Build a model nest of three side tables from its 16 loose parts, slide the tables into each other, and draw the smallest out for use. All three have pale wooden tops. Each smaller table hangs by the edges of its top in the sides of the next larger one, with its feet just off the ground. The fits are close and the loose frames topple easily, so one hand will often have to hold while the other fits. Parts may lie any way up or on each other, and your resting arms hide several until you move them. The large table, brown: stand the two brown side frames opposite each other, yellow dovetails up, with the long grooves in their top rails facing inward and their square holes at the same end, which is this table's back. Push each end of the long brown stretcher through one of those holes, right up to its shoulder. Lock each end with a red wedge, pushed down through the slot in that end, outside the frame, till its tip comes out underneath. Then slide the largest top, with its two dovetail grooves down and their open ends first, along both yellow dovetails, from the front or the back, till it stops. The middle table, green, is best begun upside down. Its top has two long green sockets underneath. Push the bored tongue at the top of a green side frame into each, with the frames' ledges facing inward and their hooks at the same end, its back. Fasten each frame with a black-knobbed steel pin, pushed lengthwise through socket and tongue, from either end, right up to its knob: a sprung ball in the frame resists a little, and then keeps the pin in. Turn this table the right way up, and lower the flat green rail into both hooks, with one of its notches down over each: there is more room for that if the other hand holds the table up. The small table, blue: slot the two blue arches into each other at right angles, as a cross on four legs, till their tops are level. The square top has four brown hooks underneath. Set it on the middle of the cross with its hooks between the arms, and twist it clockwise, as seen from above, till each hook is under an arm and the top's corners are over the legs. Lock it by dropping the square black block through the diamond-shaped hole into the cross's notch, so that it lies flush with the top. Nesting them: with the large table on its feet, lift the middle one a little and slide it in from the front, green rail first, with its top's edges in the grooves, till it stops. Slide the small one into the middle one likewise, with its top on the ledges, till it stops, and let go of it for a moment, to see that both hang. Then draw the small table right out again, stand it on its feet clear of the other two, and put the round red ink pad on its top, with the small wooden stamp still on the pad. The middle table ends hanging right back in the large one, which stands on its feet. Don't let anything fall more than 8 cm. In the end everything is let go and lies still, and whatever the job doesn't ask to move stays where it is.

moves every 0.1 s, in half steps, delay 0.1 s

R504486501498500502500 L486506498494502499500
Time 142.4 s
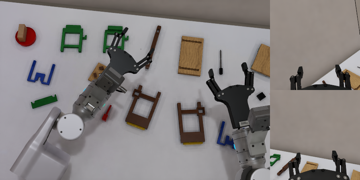C571 R553700334480492598598495520072e573715190 L500699352558494581579526445072e421711227

R506472501497500504500 L471510494486502500500
R515450504492498513500 L440518490472500504500
R523438507485496520500 L423522484463500507500
R525442507472496520500 L405524482454494516500
R523456505462494519500 L398526479446492521500
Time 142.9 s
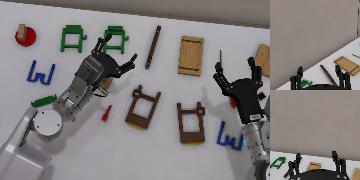C571 R555693335478503597597510522072e574715194 L487705349558517580579514440072e413707225

R520488497453496510500 L403518481449486525500
R517518492447500499500 L407516486449480529500
R515542480446502489500 L417512485449478527500
R518554469445502483500 L418508489449476525500
R521560463445504477500 L430504493456478520500
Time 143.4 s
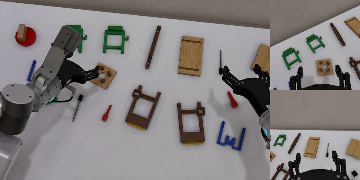C571 R559697332477546586596522515072e576711210 L464713344538566565586502448072e403696232

R535590447431506465500e647388547 L418518491453476524500e425332571
R538598436426508461500e619388557 L422520490458478522500e443346556
R545598429424510458500e613370562 L422516490464478519500e461372541
R546582435434508460500e602364557 L437506498480484515500e477414521
R545566446447508467500e587368547 L469496508497494508500
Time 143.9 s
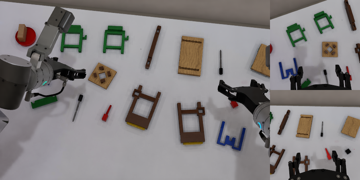C571 R560709325486575565599512507072e596696218 L453716341522586546592498460072e392671244

R542536466469508476500e552414527 L494498503
R524506495492502489500
hold
hold
hold
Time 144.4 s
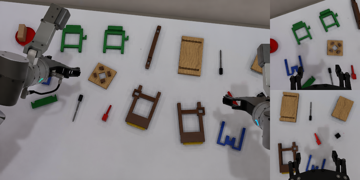C571 R565716320498587550600501503072e605681223 L451716341519587546592500461072e391667245

hold
R496504499508502501500 L513506504502500500460
R492508497516502502500 L526512511502498500460
R480518488531498506500e522512435 L555524517502498498467
R474520487543498506500e529510411 L576534522504496497486e534508540
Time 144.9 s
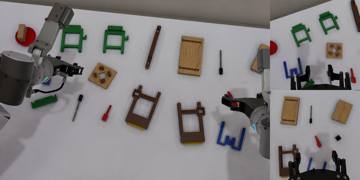C571 R564716321498581559600501502072e606684218 L454717344519586548593501463036e393668247

R469530478551488503500 L598544525506496497495e547512548
R461534477557478503500 L605546534508496499500
R466538472554470497500 L616550535508496497500
R466540472550464493500 L613550533508494497500
R477538479547460488500 L613554531506494497500
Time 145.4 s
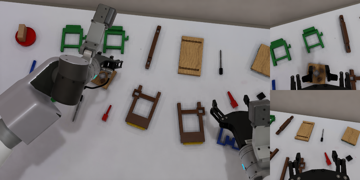C571 R556718319483539591598497520072e613683196 L479727353518581556595501468027e408675259

R481538480544458484500 L613554531506496497500
R486534486540456481500 L598548527506496497500
R488532487537454477500 L584542523506496497500
R491524493537454473500 L559532516
R492522497532452469500 L541524509500498498500
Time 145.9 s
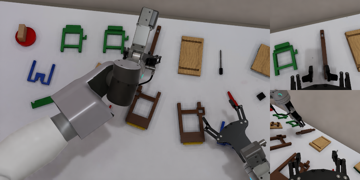C571 R549724315446507584578466553072e612683194 L504738361518577562596500472027e429683267

R492516499530452466500 L517510508
R492512501529452464500 L506502501
R490512499527452462500
R492510501525454458500e482506559
R492508501522454457500
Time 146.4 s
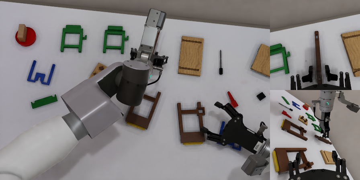C571 R545730311415513552530431566072e609686207 L507740362518577562596500473027e434684268

R493502505522454457500
R491504505520456453500
R488504502518456451500
R486504500515456450500
R486502500515458448500
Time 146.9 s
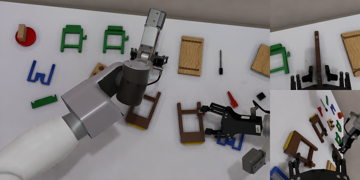C571 R543734310412543521474420555072e606683221 L507740362518577562596499473027e434684268

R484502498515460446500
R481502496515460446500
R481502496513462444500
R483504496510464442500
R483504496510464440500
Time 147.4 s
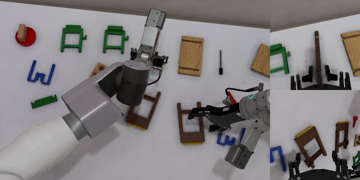C571 R541737309447585500418449525072e602673235 L507740362518577562596500473027e434684268

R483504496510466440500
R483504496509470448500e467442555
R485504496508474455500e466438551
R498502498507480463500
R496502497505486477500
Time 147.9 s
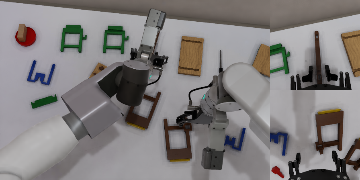C571 R538739308493600499400493498072e594662248 L507740362518577562596500473027e434684268

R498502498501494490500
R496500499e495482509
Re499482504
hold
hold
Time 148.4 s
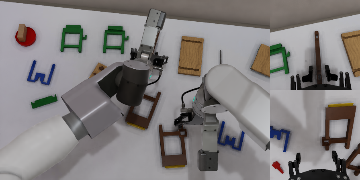C571 R538739308501600500400501494072e591659250 L507740362518577562596500473027e434684268

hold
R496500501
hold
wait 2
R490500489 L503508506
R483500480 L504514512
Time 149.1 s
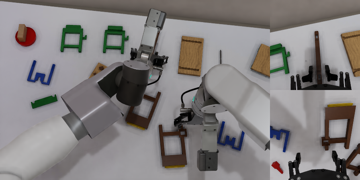C571 R537739308500600500400500494072e591658251 L507741362518577562596500473027e434683268

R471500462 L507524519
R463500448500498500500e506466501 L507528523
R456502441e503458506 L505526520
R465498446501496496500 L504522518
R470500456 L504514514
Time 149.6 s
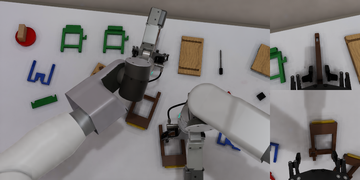C571 R528739297500600500400500494072e592653251 L509746367518577562596499473027e439683269

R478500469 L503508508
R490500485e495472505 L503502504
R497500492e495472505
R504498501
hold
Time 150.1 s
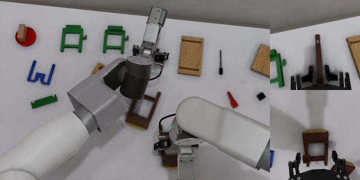C571 R525739292501600500400501493072e591650252 L509748368518577562596500473027e441683269

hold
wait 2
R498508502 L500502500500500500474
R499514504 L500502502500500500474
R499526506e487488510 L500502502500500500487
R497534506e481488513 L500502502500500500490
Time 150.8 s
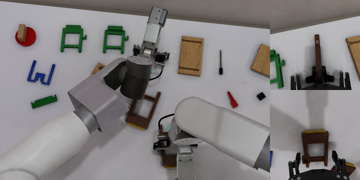C571 R524741292500600500400500493072e590650252 L509748368518577562596499473012e441683269

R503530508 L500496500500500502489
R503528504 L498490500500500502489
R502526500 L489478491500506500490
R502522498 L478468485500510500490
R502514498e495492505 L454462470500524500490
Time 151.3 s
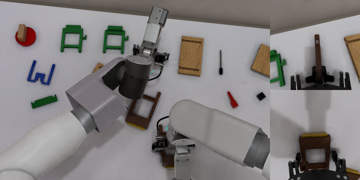C571 R524747293501600500400501493072e587650254 L509746367519577561596500471012e440682270

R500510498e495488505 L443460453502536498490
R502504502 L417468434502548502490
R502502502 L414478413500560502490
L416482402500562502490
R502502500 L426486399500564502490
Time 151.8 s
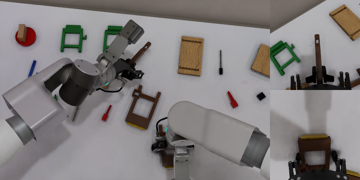C571 R523749293500600500400500493072e586649255 L492738350544576547574499432012e408671261

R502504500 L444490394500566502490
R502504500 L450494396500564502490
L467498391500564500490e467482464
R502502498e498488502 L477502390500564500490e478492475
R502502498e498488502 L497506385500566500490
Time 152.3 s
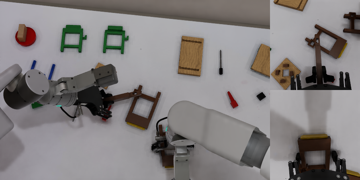C571 R523749293500600500400500493072e586649255 L481736321563577513520500402012e393661250

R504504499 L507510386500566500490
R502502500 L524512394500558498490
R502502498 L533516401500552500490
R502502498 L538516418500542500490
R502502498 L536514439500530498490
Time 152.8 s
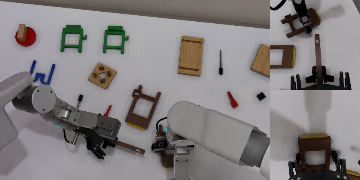C571 R523749294500600500400500493072e586648255 L485740293560577478466500406012e394661251

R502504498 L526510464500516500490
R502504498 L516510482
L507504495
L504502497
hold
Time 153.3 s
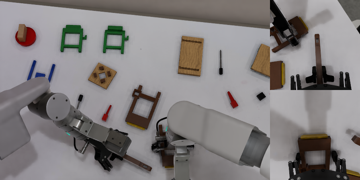C571 R523749294500600500400501493072e586648255 L489742287558577472457500410012e396662253

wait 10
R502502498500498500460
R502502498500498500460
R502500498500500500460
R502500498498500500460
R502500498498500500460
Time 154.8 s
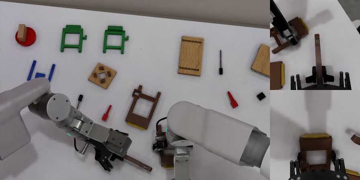C571 R523749294500600501400501492066e586648255 L489742287558577472457500410012e396662253

hold
hold
R502494498
R502486498
R500474500497504506490
R498462502495510511490
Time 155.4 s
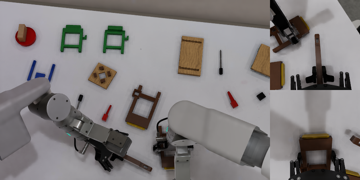C571 R524748292500600499400500493066e587647254 L489742287558577472457500410012e396662253

R496454501488522520490
R492452497482530529490
R494456499477540537490
R492460497474546544490
R493468495472548544490
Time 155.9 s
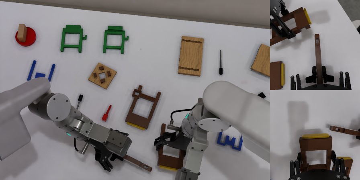C571 R521737290472595485405476522066e595647248 L489742287558577472457500410012e396662253

R493472495472548544490
R493474495472546544490
R495476493472546544490
R493480491472548544490
R492482489470548544490
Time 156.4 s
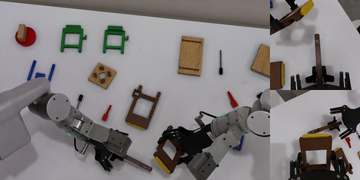C571 R519730288429569484441455567066e607654236 L489742287558577472457500410012e396662253

R492484489470546544490
R494484489470546544490
R492486487470546544490
R492490487470544544490
R492494485470544544490
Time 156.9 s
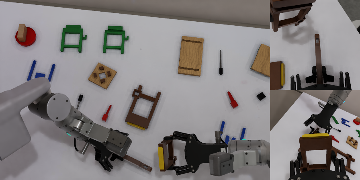C571 R517726286405532508496465594066e614662223 L489742287558577472457500410012e396662253

R494498483468546545490e509540448
R494506483471540540490e502542457
R492510487476534535490
R493512493485524524490
R493518491490514515490
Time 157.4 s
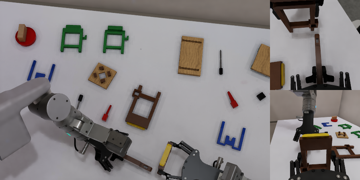C571 R516727284408504539539495592066e615671213 L489742287558577472457500410012e396662253

R497514496495506509490
R500514500
R501504504
hold
R500496502
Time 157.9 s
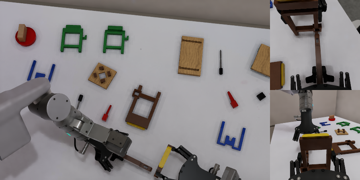C571 R515730283410501543543500590066e614674213 L489742287558577472457500410012e396662253

R500496502
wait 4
L500496498
L499492496
L500492498
L502496502
L504498499
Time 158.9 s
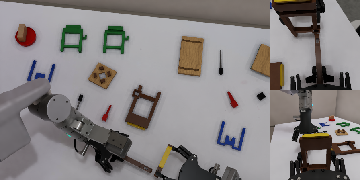C571 R515730283410500543543500590066e614674213 L490742286558577472457500410012e396662253

L506498499
L506498499
L506498499
L506498497
L506498497
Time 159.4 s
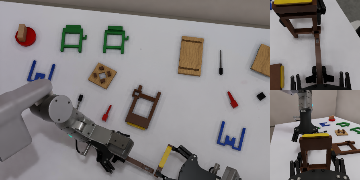C571 R515730283410500543543500590066e614674213 L491741286558577472457500410012e396662253

L506498497
L508498499
L508498497
L510498497
L508498497
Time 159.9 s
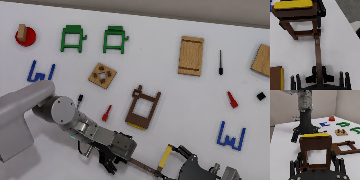C571 R515730283410500543543500590066e614674213 L492741285558577472457500410012e396662254

L506498497
L504500497
hold
hold
hold
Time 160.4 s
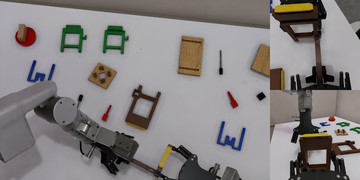C571 R515730283410500543543500590066e614674213 L493741285558577472457500410012e397663254

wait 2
L504500497
L508500497
L515500492
L519500489
L521500489
L519500489
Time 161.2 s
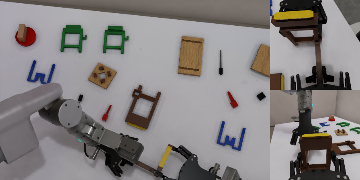C571 R515730283410500543543500590066e614674213 L497741283558577473457500410012e397663255

L515500492
L513500492
L509500495
L505500495
L504500497
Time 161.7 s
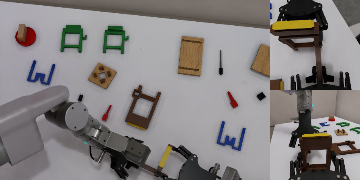C571 R515730283410500543543500590066e614674213 L499741282558577473457500410012e398663256

L504500497
L504500497
L504500497
L504500497
L504500497
L504500497
L504498497
L504498497
L504500497
L504500497
L504498497
L504498497
L502500498
L504500497
L502498498500500500514
L502498498500500500512
L500496498500500498509
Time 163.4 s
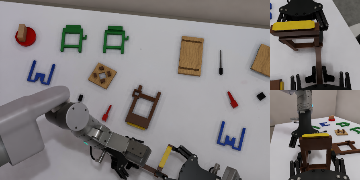C571 R515730283410500543543500590066e614674213 L500741281558577473457500410018e398663256

L496498503
L493494505
L489490506
L481478511
L478468515
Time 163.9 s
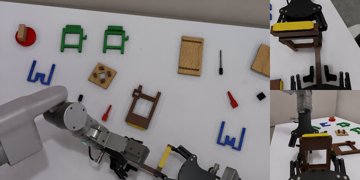C571 R515730283410500543543500590066e614674213 L499740281558576472457500410023e398663255

L475464522506506503500
L475466525511510505500
L485474536523520507500
L491486541532530512500
L504494544538540515500
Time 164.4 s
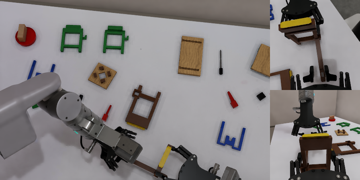C571 R515730283410500543543500590066e614674213 L494733287551582475446508416023e398659256

L508504547545546518500
L513506549547548518500
L512506547547548518500
L512508547547548520500
L514508545545550520500
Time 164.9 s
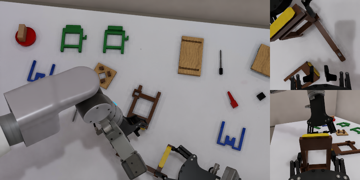C571 R515730283410500543543500590066e614674213 L496735300529596496414524454023e407655265

L514506545545550518500
L512506545547548518500
L512508543547548520500e526480517
L514510543545550520500e524484515
L509508537539544519500
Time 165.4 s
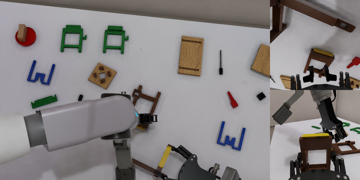C571 R515730283410500543543500590066e614674213 L499737311518595526402518502023e414651270

L506508529534536516500
L505506522524526511500
L502506512513516506500
L499500510508508503500
L496500503
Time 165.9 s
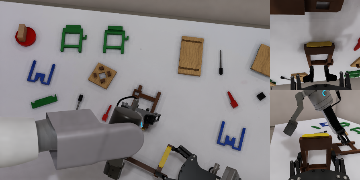C571 R515730283410500543543500590066e614674213 L501739319518587546406501535023e418650272

L496498503
L497496504
L497496504
L497498504
L497498504
L497498504
L497498504
L497498504
L497498504
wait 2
